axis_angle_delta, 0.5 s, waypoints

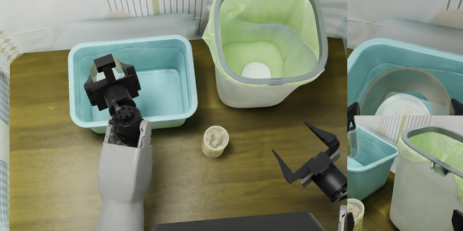R 349 -212 304, 83 52 -20, 56 -79 26, 90. L 574 198 216, 81 27 -52, 31 -95 -2, 80. Camera 153 64 1273, 27 -2 -96, -8 -100 0

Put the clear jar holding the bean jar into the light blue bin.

right position: -0.1 0.0 -0.1; rotation: -0.05 0.67 0.74 0.7; gripper: 9.0
left position: 1.8 1.2 -6.6; rotation: -0.33 0.94 0.11 6.0; gripper: 6.2
